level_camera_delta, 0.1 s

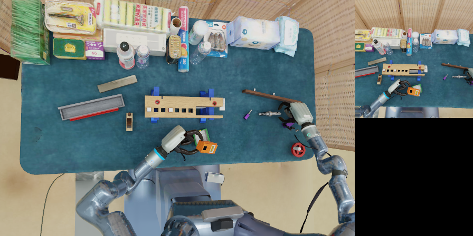R 692 901 64, -50 87 -2, -3 0 100, 32, tips -18 96 118, -36 121 141, -40 78 98, -55 78 85, -68 79 71. L 239 763 -72, 94 -13 -30, 26 -27 93, 35, tips -6 96 119, 12 124 147, 17 79 86, 33 80 75, 51 81 70. Camera 948, 20 98 4, 98 -20 0

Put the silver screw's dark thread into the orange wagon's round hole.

R496515501501499500507t500500499 L500500500500500500465t500500501i500499500l500500500
